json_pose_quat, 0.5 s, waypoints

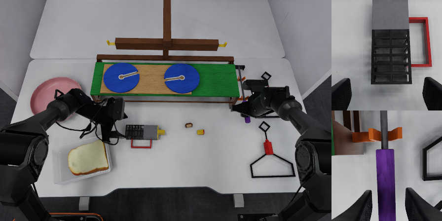R 399 -324 65, 24 -1 -97, -3 -100 0, 35. L 346 146 63, -1 -53 -85, -100 3 0, 72. Camera 13 6 849, 45 -2 -89, -1 -100 2
{"right": {"position": [0.399, -0.324, 0.065], "rotation": [0.004, 0.992, -0.013, 0.123], "gripper": 0.035}, "left": {"position": [0.346, 0.146, 0.063], "rotation": [0.196, 0.669, -0.690, 0.193], "gripper": 0.072}}

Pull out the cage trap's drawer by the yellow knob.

{"right": {"position": [0.385, -0.302, 0.101], "rotation": [-0.004, 0.992, 0.038, 0.117], "gripper": 0.036}}
